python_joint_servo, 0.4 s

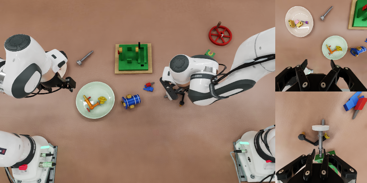R joints 24 15 25 -142 -34 142 -40, 298 -224 36, 9 -26 -96, 87 48 -5, 36. L joints -14 -41 -23 -166 -19 123 -22, 238 352 195, -6 0 -100, 2 -100 0, 88. Camera -66 13 1039, 33 1 -94, -2 -100 -2
right.servo_j([0.415, 0.260, 0.441, -2.473, -0.598, 2.475, -0.705])
right.gripper.move(0.036)
left.servo_j([-0.251, -0.709, -0.406, -2.892, -0.334, 2.144, -0.382])
left.gripper.move(0.088)

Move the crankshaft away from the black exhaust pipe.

right.servo_j([0.422, 0.272, 0.434, -2.454, -0.606, 2.464, -0.678])
left.servo_j([-0.251, -0.711, -0.406, -2.893, -0.334, 2.144, -0.382])
